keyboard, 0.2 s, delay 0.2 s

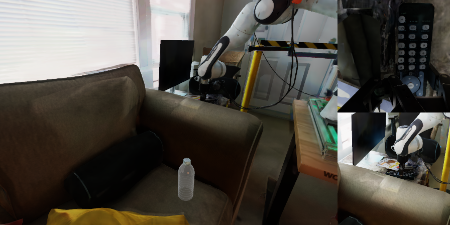R 246 448 1089, -1 100 0, -34 0 -94, 43. Camera 469, 0 42 91, 100 -1 0

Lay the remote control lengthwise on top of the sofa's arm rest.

> a3 r21 s7 x41
